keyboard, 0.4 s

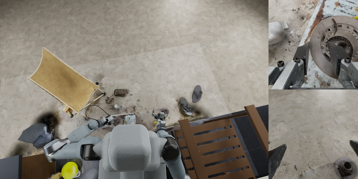R 242 1341 245, 5 53 84, 100 3 -9, 101. L -192 1485 173, 57 76 29, 46 -1 -89, 30. Camera 1612, 0 95 31, 100 0 0

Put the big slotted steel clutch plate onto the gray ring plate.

L> d4 f31 s1 x14
